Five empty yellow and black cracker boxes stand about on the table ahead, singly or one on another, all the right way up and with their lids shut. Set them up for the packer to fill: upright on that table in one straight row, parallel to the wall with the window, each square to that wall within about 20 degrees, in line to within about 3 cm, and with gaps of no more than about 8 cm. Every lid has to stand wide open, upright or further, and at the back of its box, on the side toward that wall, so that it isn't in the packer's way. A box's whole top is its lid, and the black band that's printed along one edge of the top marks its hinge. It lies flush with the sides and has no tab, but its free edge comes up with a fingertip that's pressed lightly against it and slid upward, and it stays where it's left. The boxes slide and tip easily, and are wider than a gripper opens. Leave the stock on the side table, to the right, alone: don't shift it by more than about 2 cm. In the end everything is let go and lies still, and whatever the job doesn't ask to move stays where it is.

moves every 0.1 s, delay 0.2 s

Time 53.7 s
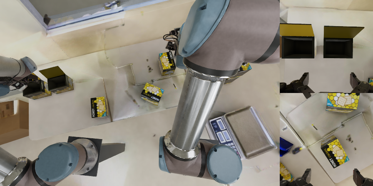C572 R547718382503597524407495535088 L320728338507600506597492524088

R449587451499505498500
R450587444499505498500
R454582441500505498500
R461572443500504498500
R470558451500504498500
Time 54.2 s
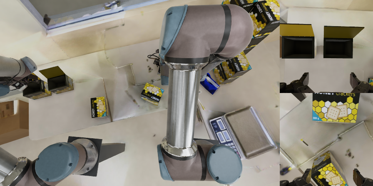C572 R532743372506597523408497540088 L320728338507600506597492524088

R479541463500503498500
R487526475
R493515485
R496508492
R498504496
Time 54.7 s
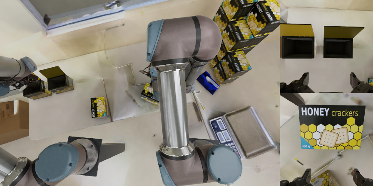C572 R522762357509597522410499544088 L320728338507600506597492524088

R499502498
hold
hold
hold
hold
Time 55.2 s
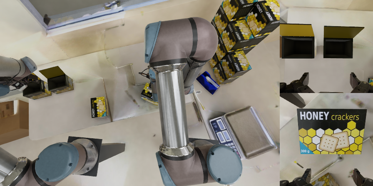C572 R521763355510597522410499544088 L320728338507600506597492524088

R501505500500500500460
R501510501500500500460
R501515501500499500460
R501517501
R501516501500500500460
R501514501500500501476
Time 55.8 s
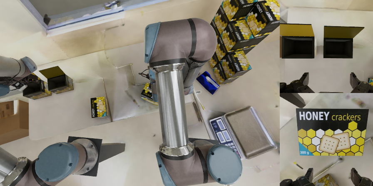C572 R521765355510597522410499544072 L320728338507600506597492524088

R501512501500500501491
R501510501500500501492
R501510501500500500495
R501511501
R501514501
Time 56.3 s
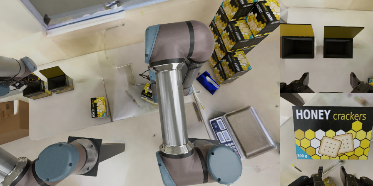C572 R522769355509597522410499544040 L320728338507600506597492524088

R501516501
R500517499
R499517497
R497512494
R495506490
